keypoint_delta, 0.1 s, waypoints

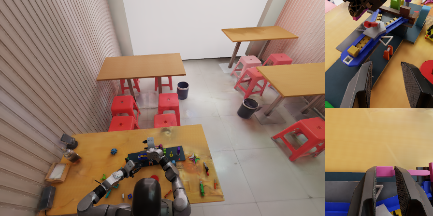R -114 987 495, -9 73 68, 99 -2 15, 19. L -190 954 341, 64 49 59, 65 6 -76, 32. Camera 1085, -2 74 67, 100 3 0

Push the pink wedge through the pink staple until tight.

R503505496514490512489490507 L500500500498500503504500496
